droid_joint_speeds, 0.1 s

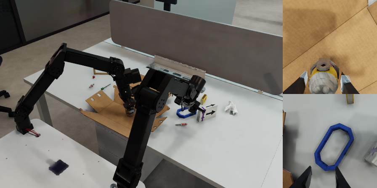R joints -3 114 80 -18 -20 4, 507 -266 80, 58 31 -75, 11 -94 -31, 32. L joints -43 132 111 -56 -2 -6, 368 -35 49, 17 -13 -98, -60 -80 0, 46. Camera -411 -663 833, 67 48 -57, 58 -81 0

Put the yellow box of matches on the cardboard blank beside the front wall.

[0.13, 0.28, 0.39, 0.01, 0.40, -0.16, 0.62, 0.00, 0.01, -0.01, 0.01, 0.00, 0.02, 0.48]
